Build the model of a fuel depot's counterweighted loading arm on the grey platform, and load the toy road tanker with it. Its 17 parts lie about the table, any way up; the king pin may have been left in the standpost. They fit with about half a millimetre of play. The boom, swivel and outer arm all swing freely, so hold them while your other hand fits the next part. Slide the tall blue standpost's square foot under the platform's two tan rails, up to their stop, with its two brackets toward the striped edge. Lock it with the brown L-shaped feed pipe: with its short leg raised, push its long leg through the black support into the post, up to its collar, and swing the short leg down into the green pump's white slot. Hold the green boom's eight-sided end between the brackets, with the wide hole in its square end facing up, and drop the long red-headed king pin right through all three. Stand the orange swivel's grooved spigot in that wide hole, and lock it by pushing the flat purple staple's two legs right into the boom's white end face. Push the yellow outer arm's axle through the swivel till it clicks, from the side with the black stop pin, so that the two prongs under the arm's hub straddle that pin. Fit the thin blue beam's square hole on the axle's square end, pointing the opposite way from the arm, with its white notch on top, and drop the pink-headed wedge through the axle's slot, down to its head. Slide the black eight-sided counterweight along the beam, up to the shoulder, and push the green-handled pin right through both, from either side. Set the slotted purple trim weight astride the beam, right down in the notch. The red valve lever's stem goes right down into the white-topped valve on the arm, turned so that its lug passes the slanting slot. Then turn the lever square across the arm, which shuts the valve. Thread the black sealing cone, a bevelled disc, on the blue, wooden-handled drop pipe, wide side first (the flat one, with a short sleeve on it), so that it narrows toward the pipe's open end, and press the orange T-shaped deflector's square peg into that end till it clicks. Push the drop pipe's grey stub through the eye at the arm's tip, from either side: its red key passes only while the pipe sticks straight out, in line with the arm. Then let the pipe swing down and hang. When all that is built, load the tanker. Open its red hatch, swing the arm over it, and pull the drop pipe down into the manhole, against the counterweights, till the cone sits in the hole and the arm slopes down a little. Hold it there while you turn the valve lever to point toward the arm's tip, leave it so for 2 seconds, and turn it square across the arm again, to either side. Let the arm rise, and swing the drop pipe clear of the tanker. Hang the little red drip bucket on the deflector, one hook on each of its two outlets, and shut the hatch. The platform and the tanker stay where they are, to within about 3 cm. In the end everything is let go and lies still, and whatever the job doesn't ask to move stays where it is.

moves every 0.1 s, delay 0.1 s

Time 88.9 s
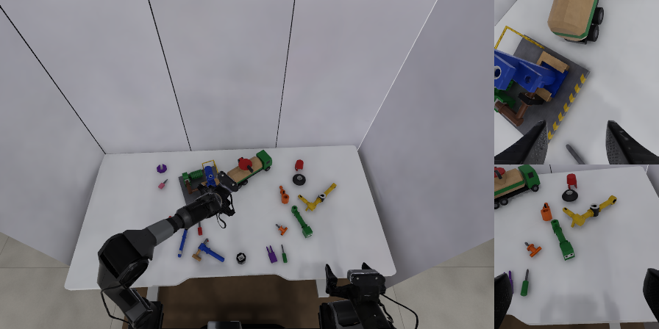C556 R567707303493551586600506505100 L472726368502584555572536441044

L534496489508524507500
L535497489508524507500
L536498489508524507500
L536501489508524507500
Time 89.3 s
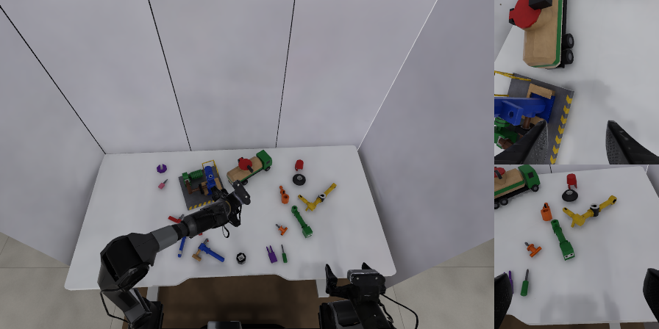C556 R567707303493551586600506505100 L482725364511579560552547428044

L536504489508524507500
L536507489507525508500
L537508489507525508500
L537508489507525508500
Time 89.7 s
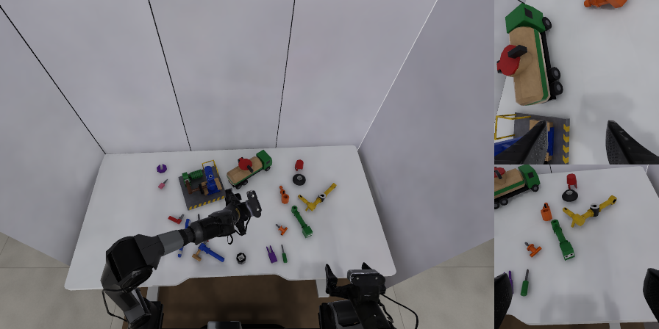C556 R567707303493551586600506505100 L492725361521575562528557423044

L538508489507524508500
L539508490507524507500
L540507491508524507500
L541508491508525507500
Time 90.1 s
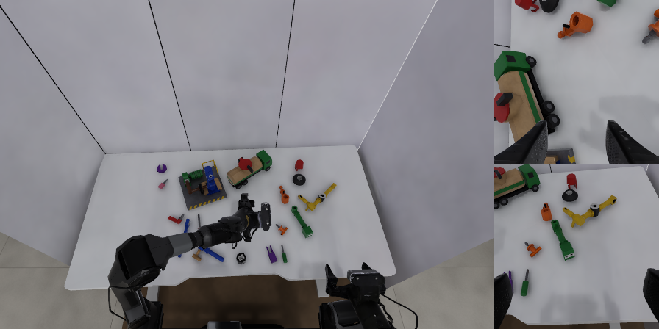C556 R567707303493551586600506505100 L503728357529573561502564423044

L541508491508525507500
L542509491508525507500
L542510492507524506500
L542512492507524506500
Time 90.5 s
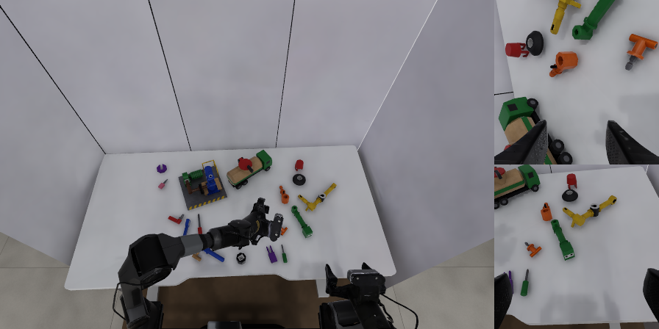C556 R567707303493551586600506505100 L516732355540571558475569432044

L542514492507524506500
L543516492507524506500
L544518492507524506500
L542519494506522506500
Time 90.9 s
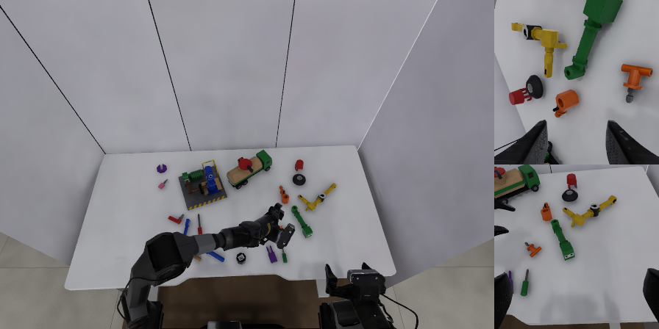C556 R567707303493551586600506505100 L529737353549570552452571448044

L538519495505519505500
L532517496504516503500
L522511497502511501500
L517510499501507500500
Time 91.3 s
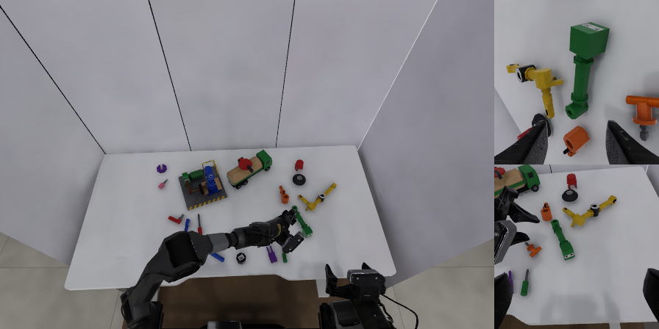C556 R567707303493551586600506505100 L538744352553571546439570462044

L513510501501504499500
L512511503
L510510503
L509508504500502499500
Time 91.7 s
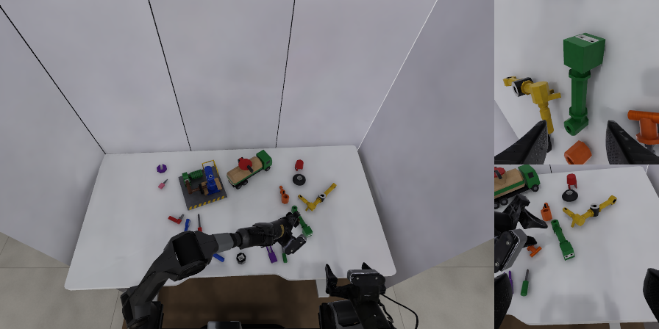C556 R567707303493551586600506505100 L540747352554571545438569464044

L508506504
L507506504
L507506504500501498500
L506505504
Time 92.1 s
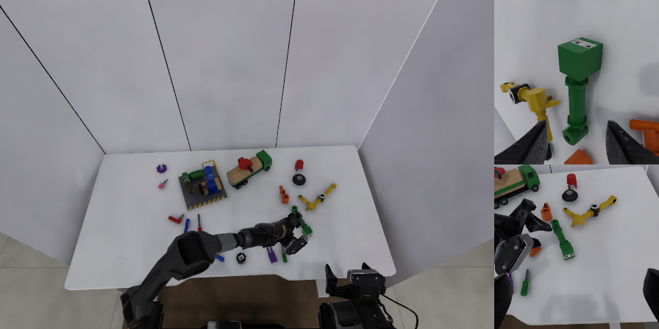C556 R567707303493551586600506505100 L542750353554572544436569466044

L505502503
L504500503
L503499503
L503499502
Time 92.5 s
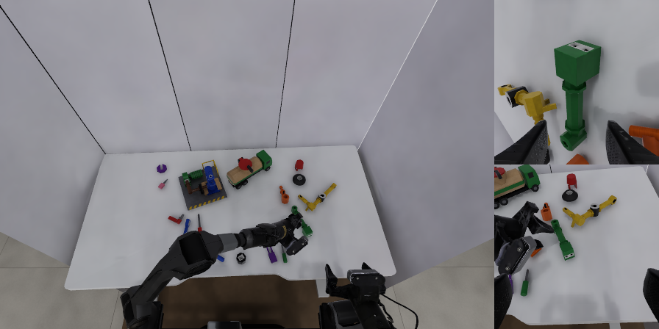C556 R567707303493551586600506505100 L543751353554571544436569466044

L503499502
L503499502
L502499502
L502499501
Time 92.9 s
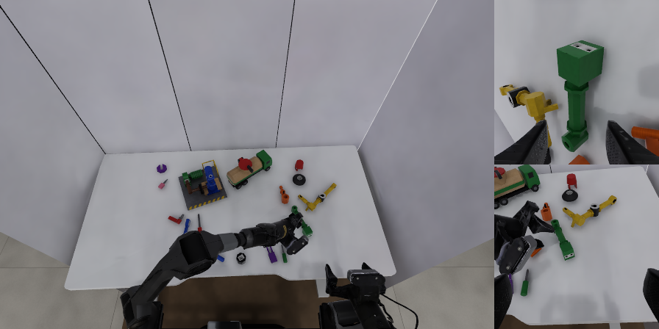C556 R567707303493551586600506505100 L543751353555571544437570466044

hold
hold
hold
hold
